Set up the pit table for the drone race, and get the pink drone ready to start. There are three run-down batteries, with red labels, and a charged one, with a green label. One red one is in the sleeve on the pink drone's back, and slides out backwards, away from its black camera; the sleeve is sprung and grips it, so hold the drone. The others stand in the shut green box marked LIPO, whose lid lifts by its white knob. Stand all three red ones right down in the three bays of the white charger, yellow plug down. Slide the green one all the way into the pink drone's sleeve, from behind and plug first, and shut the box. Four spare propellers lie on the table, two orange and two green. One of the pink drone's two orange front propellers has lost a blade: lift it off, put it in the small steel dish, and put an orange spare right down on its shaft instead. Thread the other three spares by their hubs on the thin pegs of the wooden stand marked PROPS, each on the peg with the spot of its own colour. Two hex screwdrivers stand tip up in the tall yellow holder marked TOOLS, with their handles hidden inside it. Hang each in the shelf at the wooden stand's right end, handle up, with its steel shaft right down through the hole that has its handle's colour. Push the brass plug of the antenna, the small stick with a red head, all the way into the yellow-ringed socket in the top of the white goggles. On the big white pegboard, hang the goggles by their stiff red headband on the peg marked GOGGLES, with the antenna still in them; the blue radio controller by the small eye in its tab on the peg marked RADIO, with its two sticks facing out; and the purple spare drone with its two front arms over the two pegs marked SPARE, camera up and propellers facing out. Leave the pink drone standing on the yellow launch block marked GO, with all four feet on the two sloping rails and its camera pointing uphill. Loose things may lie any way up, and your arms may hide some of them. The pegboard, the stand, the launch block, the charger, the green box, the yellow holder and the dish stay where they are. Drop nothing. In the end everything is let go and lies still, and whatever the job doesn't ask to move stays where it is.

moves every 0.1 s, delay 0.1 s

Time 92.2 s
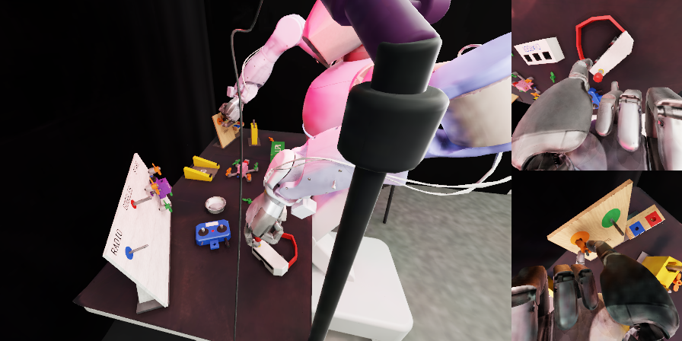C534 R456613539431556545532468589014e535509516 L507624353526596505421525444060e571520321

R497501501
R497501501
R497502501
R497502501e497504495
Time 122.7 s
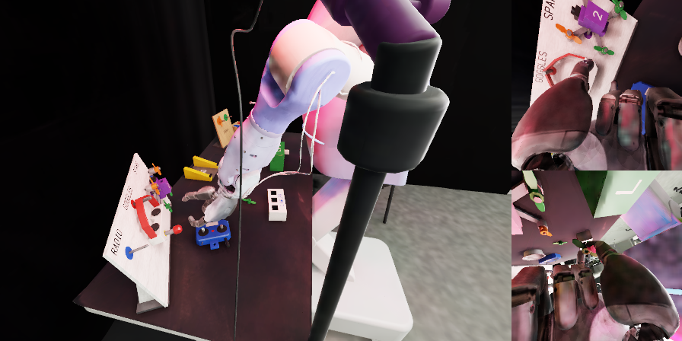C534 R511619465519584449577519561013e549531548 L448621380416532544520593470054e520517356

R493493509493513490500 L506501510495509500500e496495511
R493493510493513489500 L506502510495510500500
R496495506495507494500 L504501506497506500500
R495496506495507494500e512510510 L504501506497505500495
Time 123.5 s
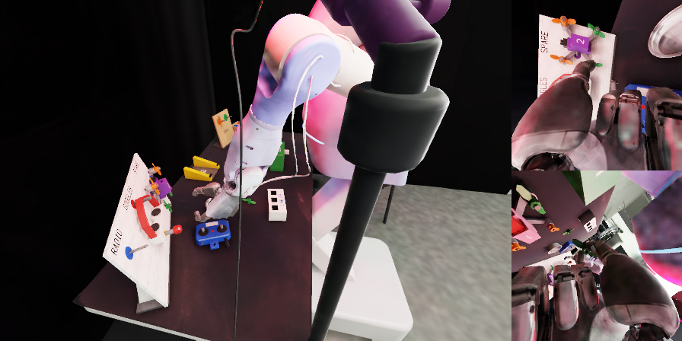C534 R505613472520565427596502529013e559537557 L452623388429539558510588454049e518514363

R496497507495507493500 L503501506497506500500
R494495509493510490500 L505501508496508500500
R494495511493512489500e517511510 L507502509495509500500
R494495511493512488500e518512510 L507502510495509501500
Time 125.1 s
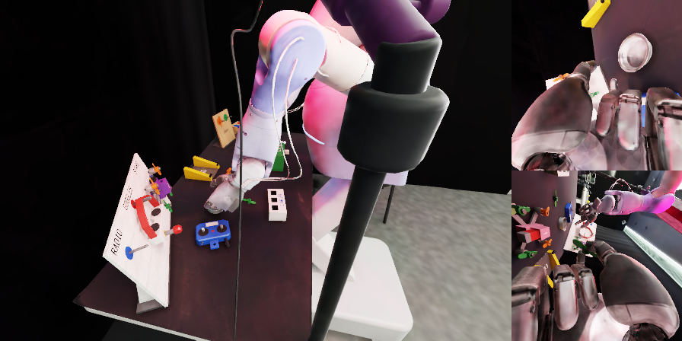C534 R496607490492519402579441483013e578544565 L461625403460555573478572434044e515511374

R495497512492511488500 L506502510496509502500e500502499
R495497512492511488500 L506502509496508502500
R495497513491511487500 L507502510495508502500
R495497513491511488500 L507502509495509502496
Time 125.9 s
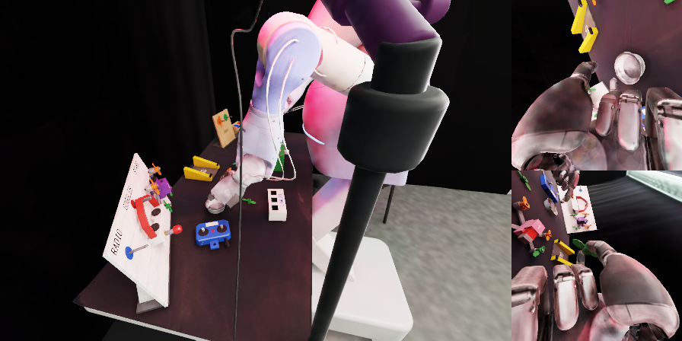C534 R492605500466503406547414481013e585544567 L466627411474562574458562434040e515512377

R494497513492511488500 L506502510496508503500
R497498508495507493500 L504502506498505502500e500503493
R497498508495506493500 L504502505498505501500e500504489
R495498512492509490500 L505502507497507502500
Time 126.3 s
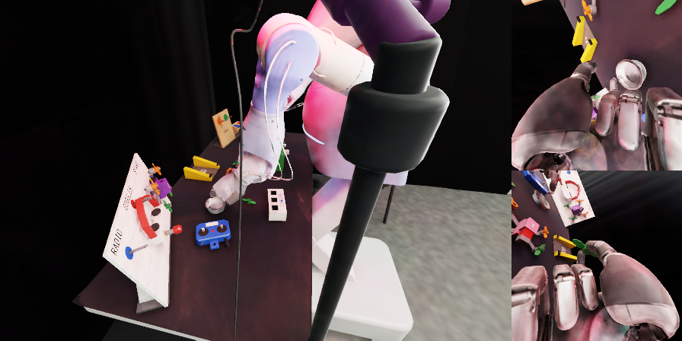C534 R489604505453498412529405486013e588543567 L469627414480565573448557436040e514513378

R494497513492511489500 L506502510497508503500
R494498513492511488500 L507502510497509503500
R497499508495506493500 L505501505498505501500e501503490
R497499508495507494500 L504501505498505502500e501505486
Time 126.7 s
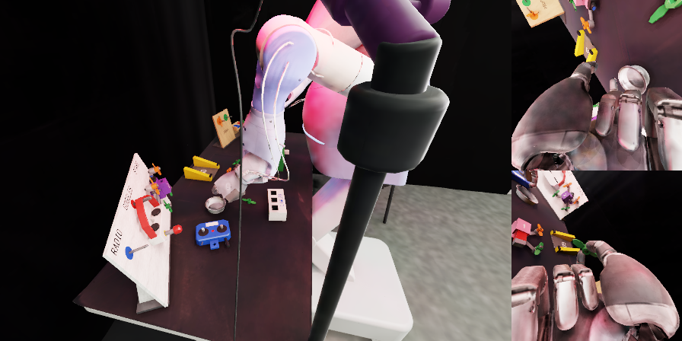C534 R488603508443497418516402492013e590543567 L471628417485567573441553439040e514514378

R495498512492510491500 L505502507497506503500
R497499508495506494500 L504502506498505502500
R497499508494506494500 L504501506498505502500
R495499512491510490500 L505502508497507503500e499504495
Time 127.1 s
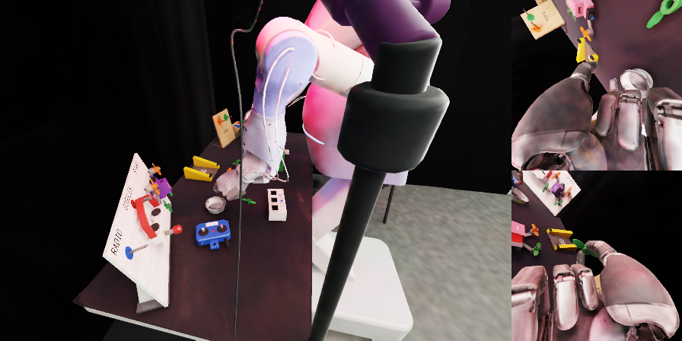C534 R486602513432496427503400503013e591543567 L473628420488569571433547443040e514515376

R496499509495507494500 L504501506498505502500e500505490
R496499509494507495500 L504502505499504502500
R495500512491510491500 L506502508498507503500
R497500508494506494500 L504501506498506502500
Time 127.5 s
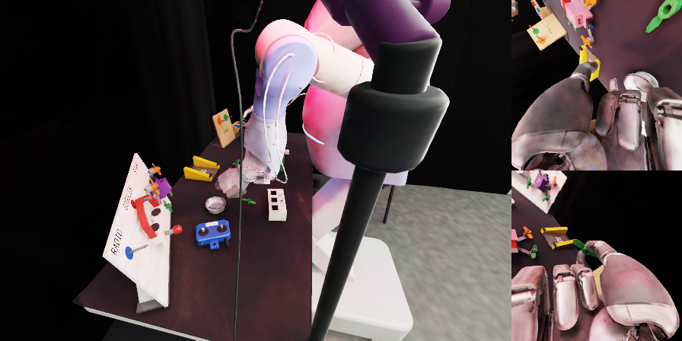C534 R484602516424496435494401513013e592543567 L474629423491571570427543447040e513516376

R497500509494506495500 L504501506498506503496
R495500512491510492500 L505502509498507504500e499505496
R497500509494507494500 L504502506499505502500e500506492
R497500509494507495500 L504502505498504502500
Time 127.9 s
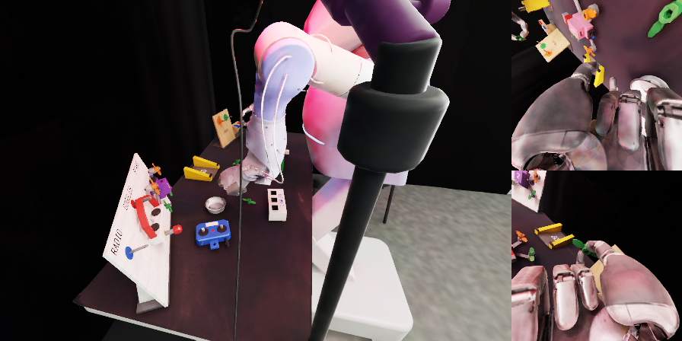C534 R483602520418497443488404524013e592542567 L476629426494572569421539453035e513517377

R495501512490510493500 L506502508497507504500
R496501509493507496500 L505501507499506503500
R497502509494507496500 L504502506499506502500e499504498
R495502512491510494500 L506502508498507504500e499504499
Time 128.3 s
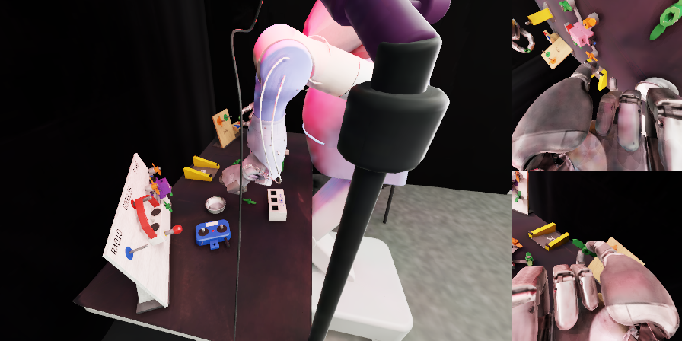C534 R481602524411497454484409537013e592542567 L478630429498574568415534460035e512518378

R496501509493507496500 L504501506498505503500
R497501509493507497500 L504501507498506502500
R496502511491509496500 L505502507498506503500
R496502509493508496500 L505502507498505503500e499504499
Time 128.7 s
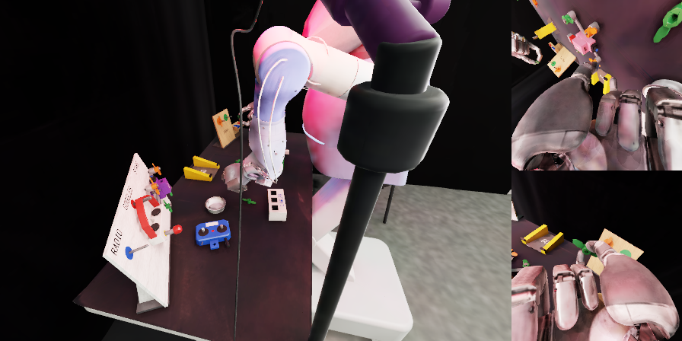C534 R479603529405498467484416552013e592543567 L480631432500576565410528467035e512519379

R497502508493507497500 L504502506498506503500e499504497
R497503509493507498500 L503501505499505503500
R497502509494507498500 L504501506499505502500
R497501507494506498500 L504501505499504502500
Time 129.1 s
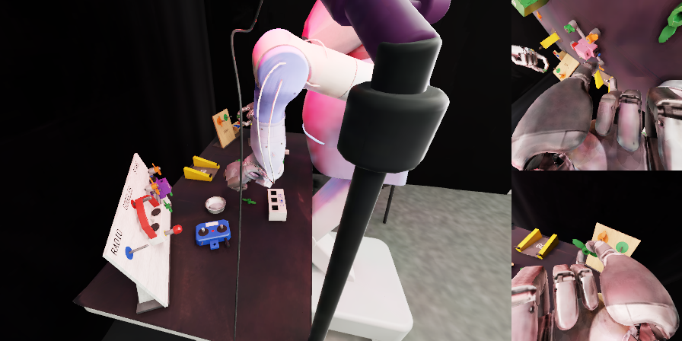C534 R478604532403499476486421560013e591543567 L482631434502577564407524473035e511520380

R498501506495505499500 L503501504499504502500
R498502506495505499500 L503502504499504502500
R498502506496505499500 L503501504499503502500
R498501505496504500500 L503501504499503501500e500502497
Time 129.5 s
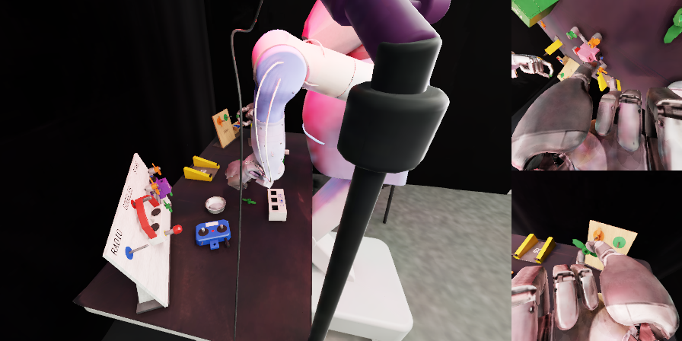C534 R477604534401499484490427567013e591543567 L483631436503578562405521478035e511520382

R498501504496503500500 L502501504499503501500e500502496
R498501504497503499500 L501501502499502501500
R499501503498503499500 L501501502
R499501503498503500500 L501501502499502501500
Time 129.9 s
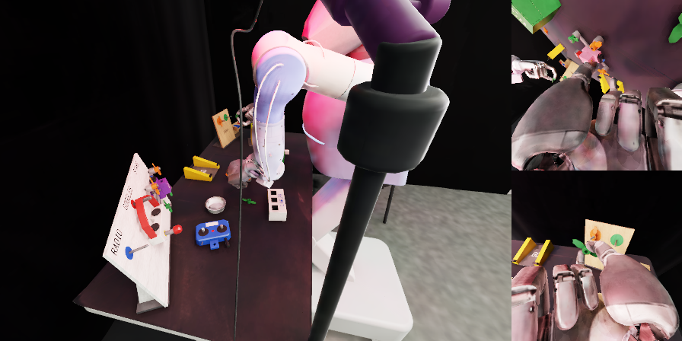C534 R476605536401500488492430571013e590543567 L484632437504579562404519481035e511521382

R499501503497503500500 L502501502499502502500
R498501504497503500500 L502500502499502502500
R498501504497503500500 L502501503499503501500
R499501504497503499500 L502501503e500502497
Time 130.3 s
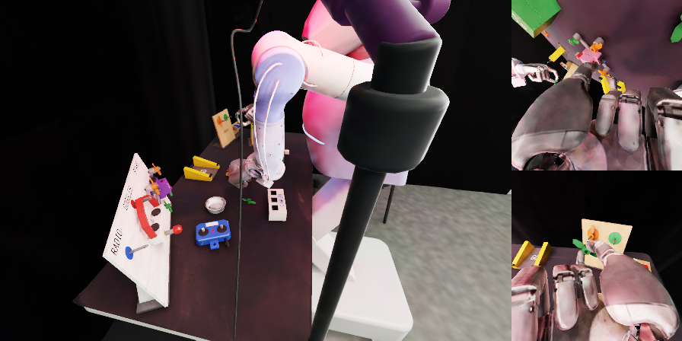C534 R476605537400499493495433574013e590543567 L485632439504580560403517484035e511521383

R499501504497503499500 L502500503500502501500e500502495
R499501504497503500500 L501501502499502501500
R498501504497503500500 L501501502499502501500
R498501504498503500500 L502501502499502501500
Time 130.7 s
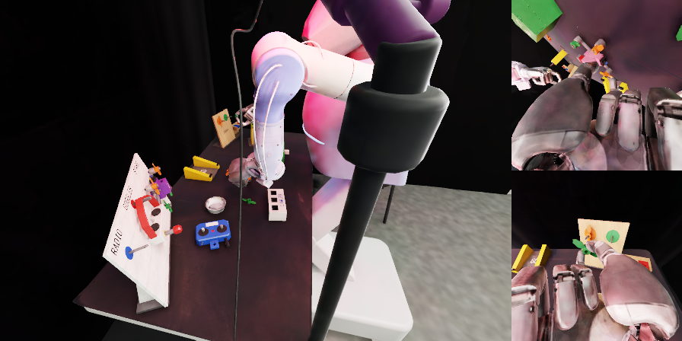C534 R475606539400500497498437577013e590544567 L485632440505580559402515487035e511521383

R499500502
hold
hold
hold
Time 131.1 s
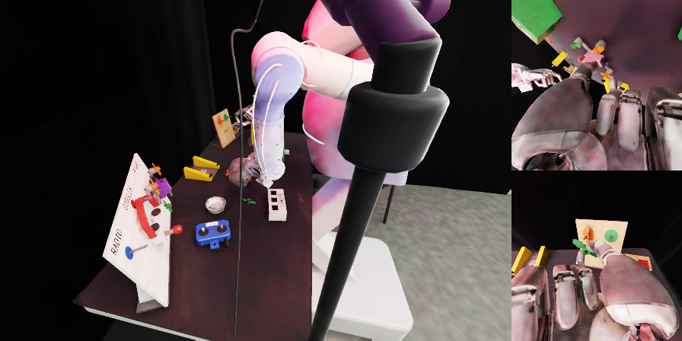C534 R475606539400500498499437578013e589544567 L486632440505581559402515488035e511521385

R498502505495505499500 L502500504499503502500
R497504510491509498500 L504501507498506503500
R497503509492508499500 L504501507498506503500
R497503508493508499500 L504501507499506503500
R496503509493508499500 L504501507499506503500
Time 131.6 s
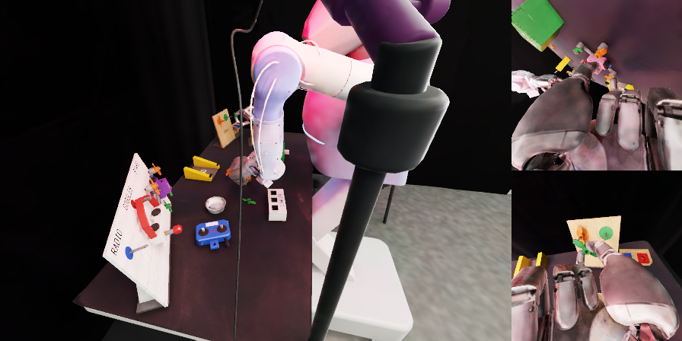C534 R473607543401503513509448585013e588544567 L488633443506582556400509497035e511521389

R497502508494507499500 L504501506498505503500
R498502506494505499500 L503501505499505502500
R497502506495505499500 L503501505499504502500e499502498
R497502506495505500500 L503501504499504502500e499502498
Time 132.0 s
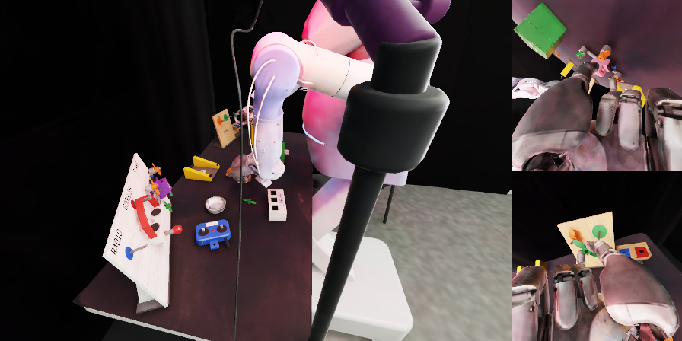C534 R472608546402506521516456588013e587544567 L489633445507584554400506504035e510521391

R498502505496505500500 L502501503499503501500
R499502504496504499500 L502501504499503501500
R498501504496503499500 L502501504499503502500
R498501504497503500500 L502500503499502502500
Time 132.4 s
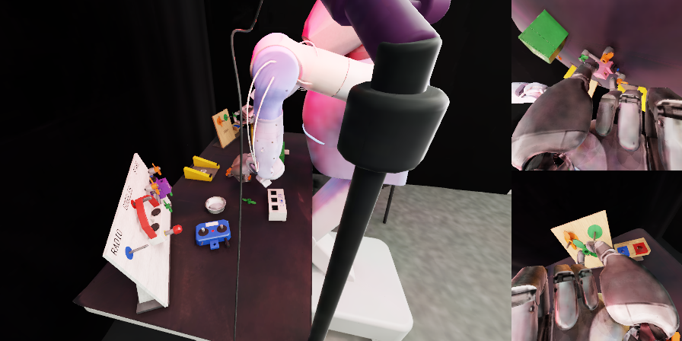C534 R471609548404507526521460589013e587545567 L490633447507585553400504508035e510522391

R499501502498502500500 L501500502e500501496
R499501503497503500500 L501500502500502501496e499502494
R499501503497503499500 L501501502499502501500
R499501503497503499500 L501501502499502501500
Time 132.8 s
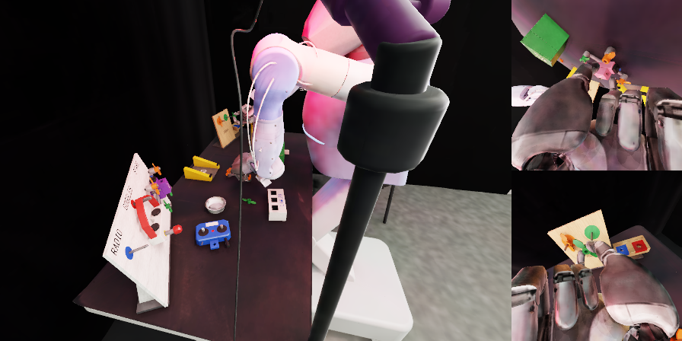C534 R471610549405509530525464590013e586545567 L491633448508585552401502511031e510522392

R499501503497503500500 L501501502499502501500
R498501503497503500500 L501501502499502501500
R498501503497503499500 L502500503500502501500e499502496
R499501504497503499500 L502500503500502501500e499503494
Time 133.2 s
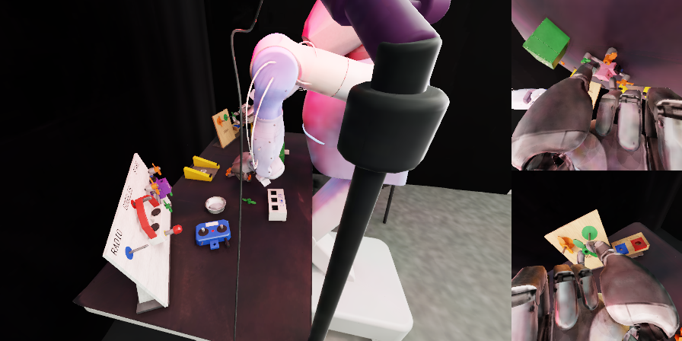C534 R470610551407512534529468590013e585545567 L492634449508586551401501515031e510522392

R499502504497503500500 L501501502499502501500
R499501503498502500500 L501501502
hold
Re502505500
